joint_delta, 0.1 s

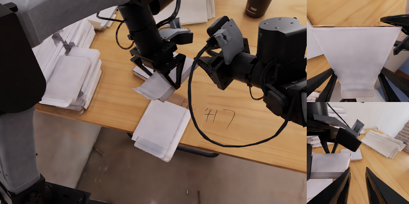R joints 29 102 53 22 -24 -18, 390 -10 138, 51 76 -40, 85 -52 10, 35. L joints -26 123 108 -81 25 10, 326 75 115, -26 -34 -90, -50 -75 43, 87. Camera 40 -10 558, 43 19 -88, 23 -97 -10

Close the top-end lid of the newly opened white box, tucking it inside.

R461448470461467482501 L500500500500500500497
